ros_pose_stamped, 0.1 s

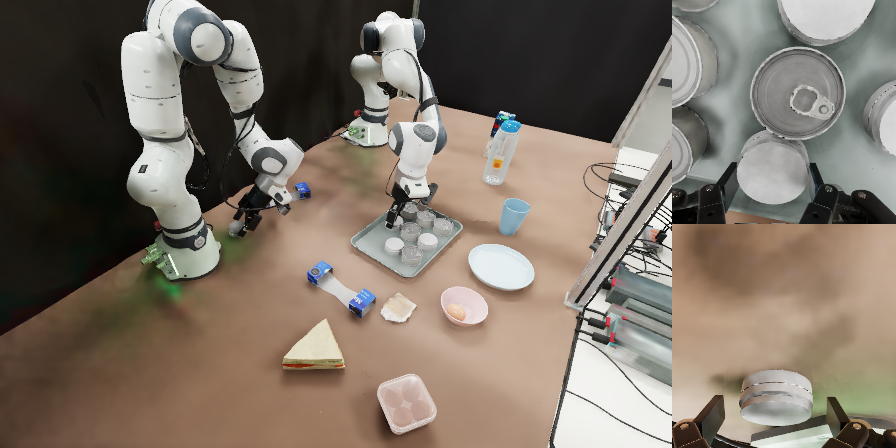R -14 -346 19, -34 -57 -75, 86 -51 0, 88. L 401 -5 25, -16 -2 -99, 13 -99 0, 63. Camera 807 -897 801, -46 62 -64, 81 59 0
right_pose: {position: {x: -0.0140, y: -0.3465, z: 0.0192}, orientation: {x: 0.813, y: 0.462, z: -0.308, w: 0.173}}
right_gripper: {position: 0.0876}
left_pose: {position: {x: 0.4008, y: -0.0053, z: 0.0251}, orientation: {x: 0.994, y: 0.064, z: -0.082, w: 0.005}}
left_gripper: {position: 0.0629}

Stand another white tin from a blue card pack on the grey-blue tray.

right_gripper: {position: 0.0836}
left_pose: {position: {x: 0.3998, y: -0.0050, z: 0.0254}, orientation: {x: 0.994, y: 0.064, z: -0.083, w: 0.005}}
left_gripper: {position: 0.0286}
